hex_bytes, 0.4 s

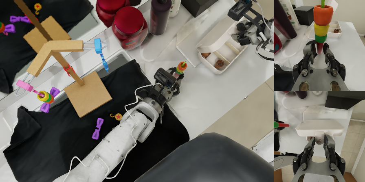R 338 819 378, -36 86 36, 70 0 71, 29. L 148 918 265, 60 18 78, 80 -3 -60, 21. Camera 980, 0 98 21, 100 0 0

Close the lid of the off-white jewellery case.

6F57FD80480E8DD7F4D13800800800800800800FFF
